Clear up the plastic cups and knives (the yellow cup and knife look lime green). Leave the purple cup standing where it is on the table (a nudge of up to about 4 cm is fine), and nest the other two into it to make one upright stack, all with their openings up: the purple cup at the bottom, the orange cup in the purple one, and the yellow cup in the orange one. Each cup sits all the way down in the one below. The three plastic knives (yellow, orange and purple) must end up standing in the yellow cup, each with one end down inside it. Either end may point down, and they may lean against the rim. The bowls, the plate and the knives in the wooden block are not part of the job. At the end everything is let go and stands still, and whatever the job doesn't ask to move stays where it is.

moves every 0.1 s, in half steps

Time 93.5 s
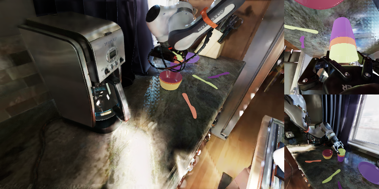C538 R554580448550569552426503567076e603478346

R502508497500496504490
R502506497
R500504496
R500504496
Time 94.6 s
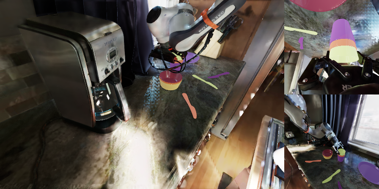C538 R554582448549569553425502566076e603478346

R505496496
R505494496
R504492498
R504492498
R504494498
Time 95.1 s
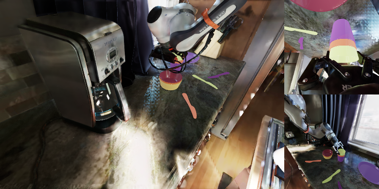C538 R554581448549569553425502566076e603478345

R504496498
R504498498
hold
hold
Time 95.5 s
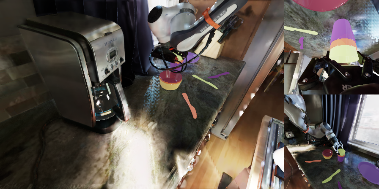C538 R554581447548570553425502566076e603477345

hold
hold
hold
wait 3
R498500499500500500514
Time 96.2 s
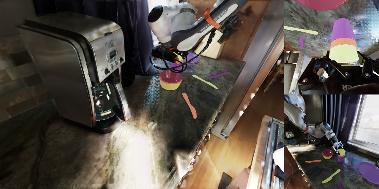C538 R555581447548570553425501566076e604477345

R498500499500500500513
R498500499500500500513
R498500499500500500507
hold
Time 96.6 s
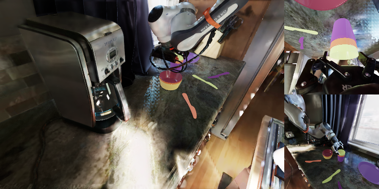C538 R554581447548570553425501566088e604477345

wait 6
R500488500
R500476500
R500452500
R502432501500500500500
R519434499495502504500
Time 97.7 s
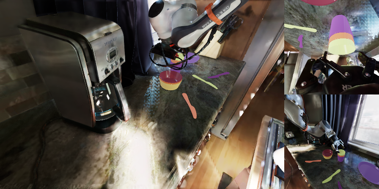C538 R554575448546570555425498566088e606475343

R540444495490506506500
R568474490482510508460
R589498486477512512460
R596516485476512514460
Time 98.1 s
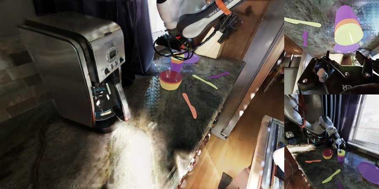C538 R562570448546575548429498570072e611472341

R597524486476512518468
R597526486476510521477
R596526485476510521487
R570518487481506517500
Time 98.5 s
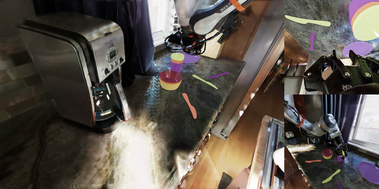C538 R577574448542583538434499575044e618469339

R568518486481506517500
R568522486482508520500
R579526487481510521500
R565520491484506516500
